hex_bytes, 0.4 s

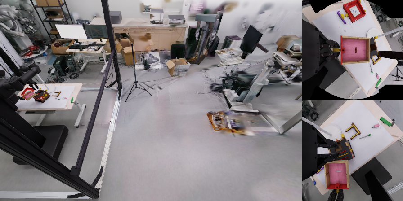R -1710 1492 1572, -1 100 0, -61 -1 -79, 22. L -1839 1538 1414, 22 92 34, 83 1 -56, 16. Camera 1713, 0 74 67, 100 0 0

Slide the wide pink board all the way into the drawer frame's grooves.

7FD8017F9800800800CB25C77FF7EC8727EB703FFF
